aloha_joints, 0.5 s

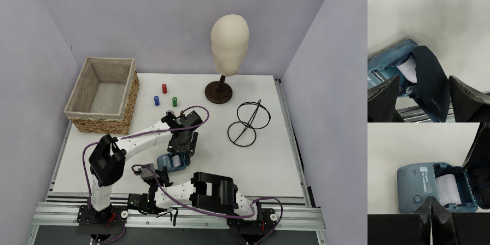R joints 86 124 76 -35 79 55, 184 60 58, 98 -3 -21, 6 -89 45, 0. L joints -51 114 94 -56 -4 -39, 249 -21 81, 21 -14 -97, -21 -97 9, 63. Camera -134 -28 991, 51 1 -86, 2 -100 0
[-0.894, 1.990, 1.642, -0.979, -0.066, -0.680, 0.66, 1.499, 2.160, 1.327, -0.616, 1.371, 0.964, 0.00]

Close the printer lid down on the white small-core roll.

[-0.831, 1.807, 1.409, -0.927, -0.035, -0.172, 0.66, 1.492, 2.193, 1.317, -0.610, 1.273, 0.975, 0.00]
